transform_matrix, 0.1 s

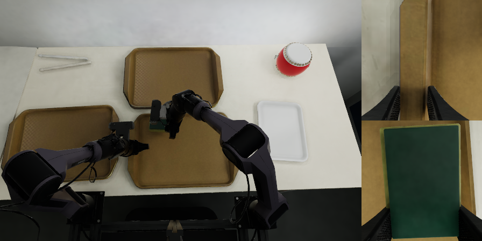R 316 21 63, 1 25 -97, 100 -4 0, 56. L 217 166 38, 25 -7 -96, 7 -99 9, 27. Camera -12 -13 942, 36 -1 -93, 3 -100 2
right matrix: 0.036 0.999 0.007 0.316 0.969 -0.036 0.246 0.021 0.246 -0.002 -0.969 0.063; gripper: 0.056
left matrix: 0.965 0.072 0.253 0.217 0.094 -0.993 -0.073 0.166 0.246 0.094 -0.965 0.038; gripper: 0.027

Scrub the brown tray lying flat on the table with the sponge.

right matrix: -0.028 1.000 -0.009 0.319 0.969 0.029 0.246 0.045 0.246 -0.002 -0.969 0.065; gripper: 0.016
left matrix: 0.965 0.073 0.251 0.216 0.094 -0.993 -0.072 0.166 0.244 0.094 -0.965 0.038; gripper: 0.000
